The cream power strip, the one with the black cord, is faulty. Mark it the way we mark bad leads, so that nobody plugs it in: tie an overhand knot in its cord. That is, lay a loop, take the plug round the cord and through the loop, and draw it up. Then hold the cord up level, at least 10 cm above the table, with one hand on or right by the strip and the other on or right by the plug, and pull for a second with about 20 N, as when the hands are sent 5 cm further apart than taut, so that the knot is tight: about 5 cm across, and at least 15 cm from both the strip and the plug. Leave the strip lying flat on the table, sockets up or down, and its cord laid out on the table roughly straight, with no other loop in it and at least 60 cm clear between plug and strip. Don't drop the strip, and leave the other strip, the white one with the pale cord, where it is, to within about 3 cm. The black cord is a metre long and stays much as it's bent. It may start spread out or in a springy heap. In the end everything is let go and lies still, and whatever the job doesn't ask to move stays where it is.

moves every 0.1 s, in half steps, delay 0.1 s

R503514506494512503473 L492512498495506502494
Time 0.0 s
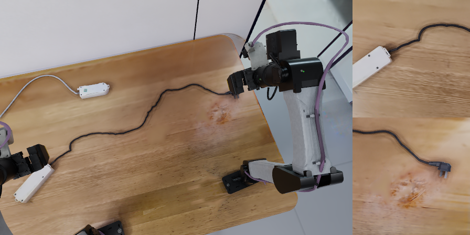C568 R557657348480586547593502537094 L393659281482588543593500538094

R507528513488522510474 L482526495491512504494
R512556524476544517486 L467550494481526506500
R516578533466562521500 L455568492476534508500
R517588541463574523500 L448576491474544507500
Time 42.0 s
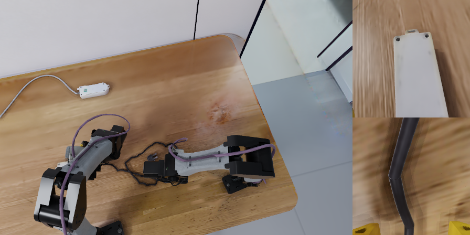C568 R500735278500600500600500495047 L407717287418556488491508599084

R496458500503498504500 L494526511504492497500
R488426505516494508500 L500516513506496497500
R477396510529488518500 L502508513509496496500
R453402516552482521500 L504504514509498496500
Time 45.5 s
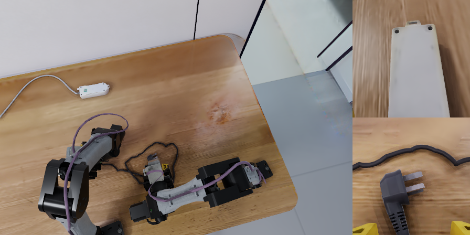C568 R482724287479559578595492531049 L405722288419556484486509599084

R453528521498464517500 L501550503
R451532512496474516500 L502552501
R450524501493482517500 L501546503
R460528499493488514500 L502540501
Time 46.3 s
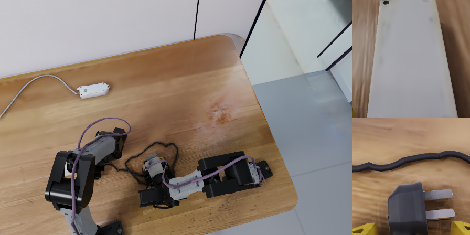C568 R477733293464557574588495547049 L405732289419557484486507599084

R493506496493498505500 L501510498
R495506497493498505500 L500510496
R496506498494498503500 L500508496
R496506498494498503500 L500508496
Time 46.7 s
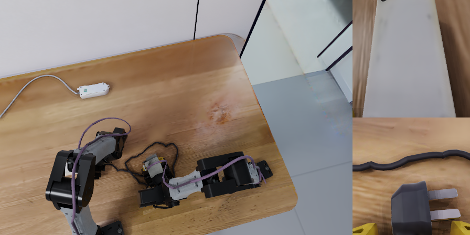C568 R476734293463557573588496547049 L405733289419557485486507599084

R496504498495498504500 L500508496
R497502496 L501504498
hold
hold
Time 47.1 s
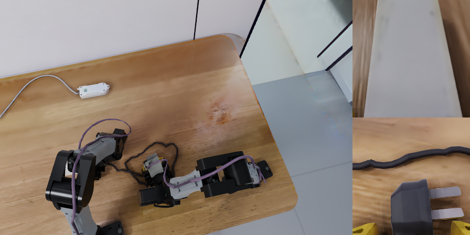C568 R476735293462558572588499548049 L405734288419557485487507599084

hold
hold
hold
R502498501500500500460 L500500500500500500460
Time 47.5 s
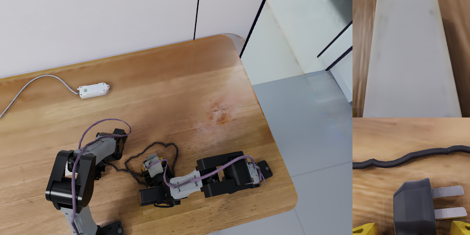C568 R475735293461558572588499548049 L405734288419557485487507599084

R502498501500500500460 L500500500499500502460
R500496500500500500470 L500500500499500502460
R500496500500500500477 L500500500500500500460
R500496500500500500477 L500500500500500500460
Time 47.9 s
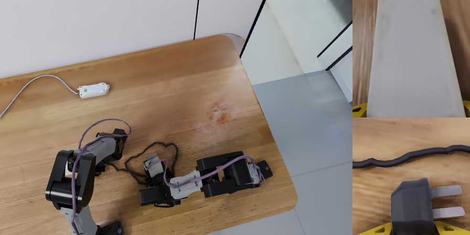C568 R476735293461558572588499548024 L405734288419557485487507599054

R500496500500500500477 L500500500500500500460
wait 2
R503478508 L492498498
R505458516 L486494497
R509444552500504500490 L476492494
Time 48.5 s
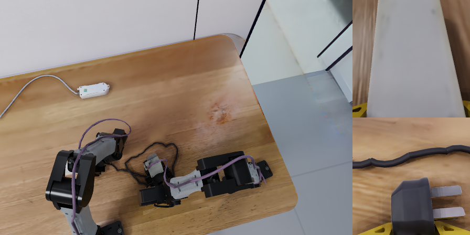C568 R476734293462559571588499548024 L405734288419557485487508599054

R509438586502510501490 L469488495
R506456614501520498490 L469488495
R501474623502526496490 L474488498
R505482620502532496490 L481486501
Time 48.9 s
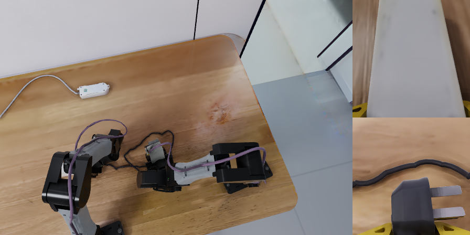C568 R478726307468559574592500540024 L402734287419557484487509599054

R507478616504536500490 L483484502
R535478606504540500490 L483476502
R564482597505544496490 L486470502
R592478587503546495490 L487460500
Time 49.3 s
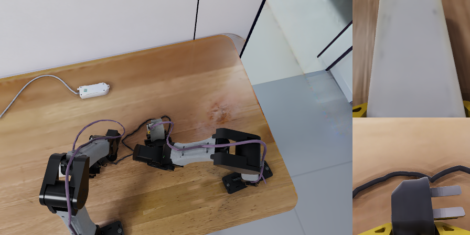C568 R479722324479559578597502525024 L401734286419557484487510599054

R605464580505548496490 L489454499
R609446568508550502490 L489446494
R615438560510552503490 L490442488
R629440547510554498490 L488438476
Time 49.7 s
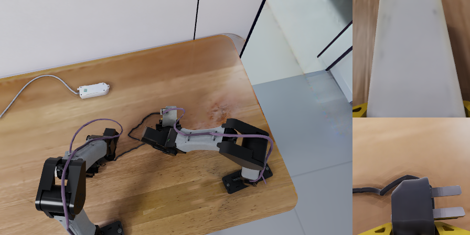C568 R495719337499562579600501500024 L400731287421559485487507599054

R642444539509558491490 L488438467501500507490
R652444528510560489490 L488436458501502507490
R654442520511560488490 L488434453503502508490
R650440515510558489490 L491430457505500507490
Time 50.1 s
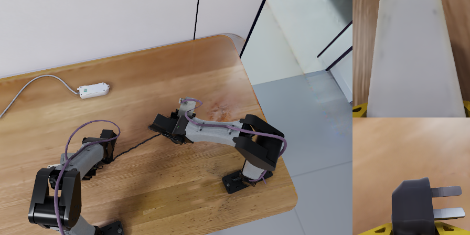C568 R514713343520563575596502473024 L400725283421560486487506599054

R648440510510556489490 L491428461507500508490
R649442508510554489490 L490426463504500509490
R650444506510552489490 L491426461504498509490
R653450501509552487490 L489424460500498509490
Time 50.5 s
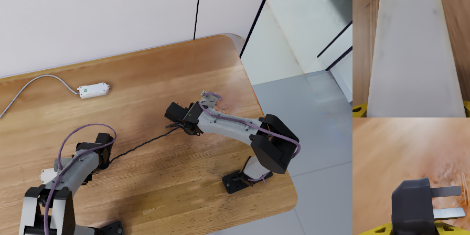C568 R534706345540563566585503447024 L400717278421560488486501599054

R656456496507550483490 L488420458498496508490
R656460491503548481490 L487414459498494508490
R658460488501548480490 L486408461497492510490
R642464484500540479490 L482412461493492510490
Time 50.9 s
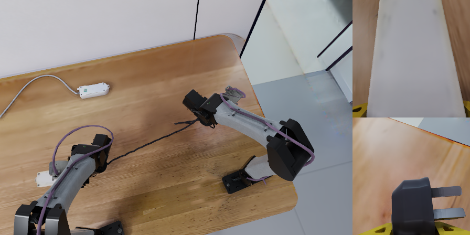C568 R552702346552564557570506429024 L401711276422561489486499599054

R615470483498532478490 L481420463492494511490
R566476490500516479490 L483438473494496511490
R546482495500508479490 L482450475494496511490
R537482494500504479490 L481458472492498511490
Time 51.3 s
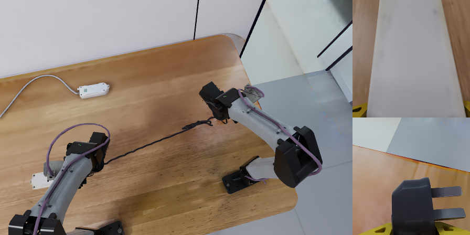C568 R568699345562564545555505417024 L401703274423562486483500598054

R531482496500504479490 L481462476494498511490
R528480499501502480490 L482464484499500511490
R525480500501502480490 L482464486501500512490
R520482501502502483490 L484468492502500510490
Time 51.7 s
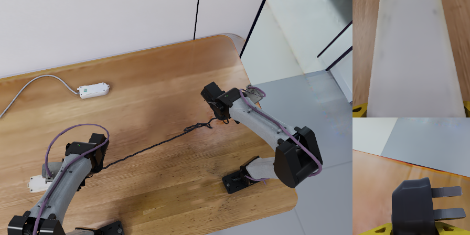C568 R570699344564564543554503416024 L401702272422561483482503598054

R512486502502500488490 L489476499502502510490
R505492503501500494490 L494486503503502506490
R500496504 L497494505
R498500504 L500498504
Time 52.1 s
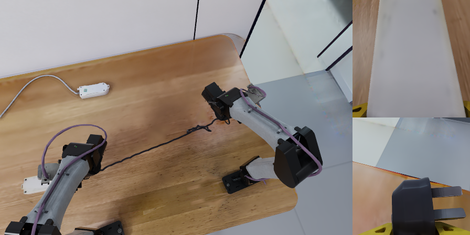C568 R573697344568559543554500416024 L399698270420557483482503598054

L500500504
R498500504 L503502504
L503502504
L503502504
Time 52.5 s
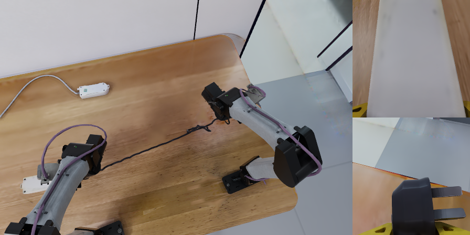C568 R573697344569558543554499416024 L398698270419557484482502598054

L501502503
L501502503
L501502503
L501502503
hold
R499500497 L485500494500498500490
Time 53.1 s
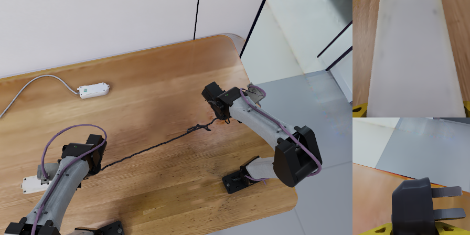C568 R573697344569558543554499416024 L398698270419557484482502598054

R498500495 L468498483500496500490
R500498491502502501490 L436496467498492499490
R501498485500504500490 L412496449494490499490
R501496480 L399496443490490502490
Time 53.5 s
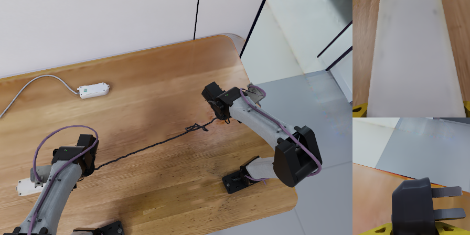C568 R573697344569558543554499416024 L393697268421559483477497597054

R506494476501506498490 L395494445487494502490
R523488474500510491490 L389492440484494505490
R540482471499514484490 L381488433480492508490
R592452492509516466490 L366456432480488530490
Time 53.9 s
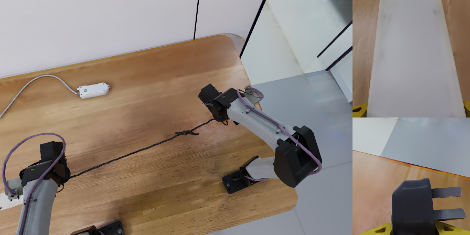C568 R568698342564563543554503416024 L379698259426563477469497595054

R655418511518522444490 L340422423478480554490
R648420510516518443490 L371424439481482553490
R635422501515516438490 L392416448483478559490
R610430492509516435490 L415412451485472558490
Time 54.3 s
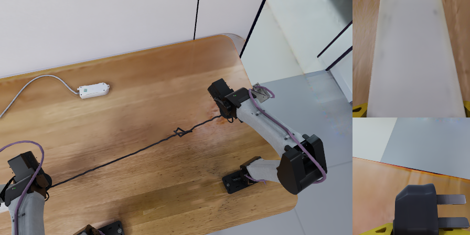C568 R574697344562566543551507414023 L366698253426563477472502596054

R601426497514516430490 L441426467490476549490
R601426497516518434490 L458444480496482538490
R580434494516514443490 L457444478497480539490
R575438494514514447490 L455446474499478540490
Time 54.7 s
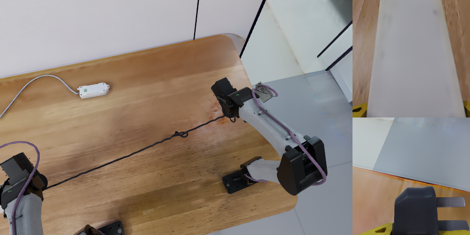C568 R577696344566563541551503414024 L363695252422557473471505596054

R575440494516514448490 L456444472499476540490
R573440493516514448490 L455444474501476541490
R573442493515514449490 L455442474501476541490
R573442493515514449490 L455442474501476541490
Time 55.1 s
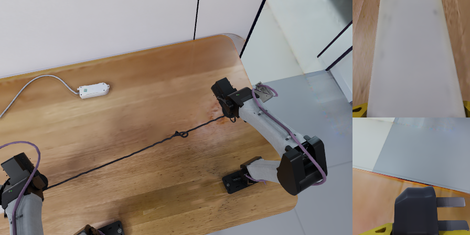C568 R577696344566562541551503414024 L363696252422557473472506596054

R573442493515514449490 L455442474501476541490
R573442493515514449490 L455442474501476541490
R573442493515514449490 L455442474501476541490
R573442493515514449490 L455442474501476541490
R573442493515514449490 L455442474501476541490
R558452492512512456490 L466452482503480533490
R541462490510508464490 L478462491505484525490
R515486490504504475490 L494488503507490513490
R486512493501500489490 L508512515510496503490
R478550500501500494490 L501544523510498503490
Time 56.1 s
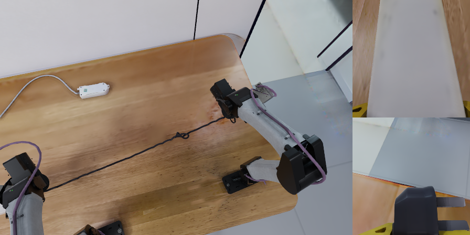C568 R578695343570559541551500414024 L364696251423558472471507595054

R476580503 L496580529510500503490
R479606505 L489610530508500502490
R483618507506500505490 L483618532510500503490
R481616510511500510490 L477608535517500507490
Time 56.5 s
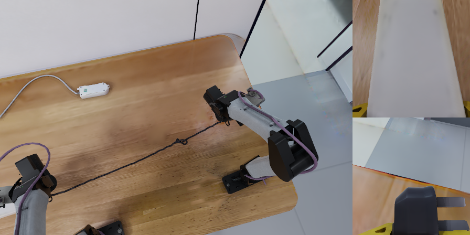C568 R576704343573557538550494414024 L366706251425558470470510595054

R480612512512500511490 L474602536521500511490
R478598511512500511490 L473588533521500511490
R478588507512500511490 L474578532521502511490
R480570503512500511490 L475558530519502510490
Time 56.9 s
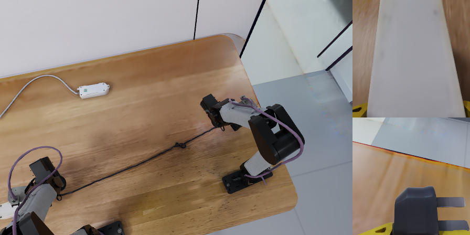C568 R575723344573557538550493414024 L365725252425559469470511595054

R482558500511500510490 L478548525519502508490
R486546497509500509490 L482538522517502507490
R489540494505500507490 L486534518513502505490
R493528492503500506490 L490526515512502504490
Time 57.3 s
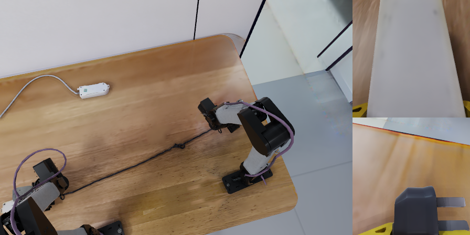C568 R574730345572557540550497414024 L363731253423557471469507595054

R494520490 L491520513511502501490
R495516488 L493514512509502500490
R498514487 L495514509507502499490
R498514487 L495514509507502499490
